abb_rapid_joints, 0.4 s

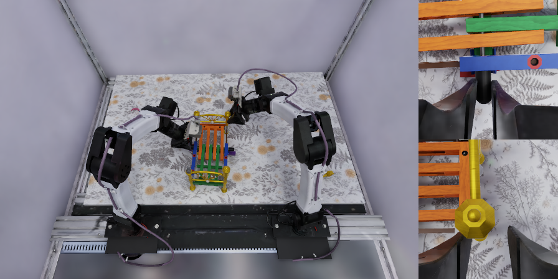R joints 15 119 87 -24 -55 -52, 430 -59 101, 10 88 -47, 100 -9 3, 36. L joints -19 104 70 -44 43 74, 312 107 67, -8 -69 -72, -99 12 -2, 15. Camera -180 10 949, 51 2 -86, 0 -100 -2
T_ROB_R: MoveAbsJ [14.9,119.0,87.0,-23.9,-55.1,-52.2], vmax, fine, tool0;
T_ROB_R: g_MoveTo 36.4;
T_ROB_L: MoveAbsJ [-19.3,104.4,70.3,-44.0,43.0,73.7], vmax, fine, tool0;
T_ROB_L: g_MoveTo 15.1;

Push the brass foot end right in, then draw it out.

T_ROB_R: MoveAbsJ [12.9,115.6,85.6,-31.6,-56.3,-55.8], vmax, fine, tool0;
T_ROB_R: g_MoveTo 35.9;
T_ROB_L: MoveAbsJ [-19.1,105.4,71.6,-45.6,43.6,74.5], vmax, fine, tool0;
T_ROB_L: g_MoveTo 0.0;
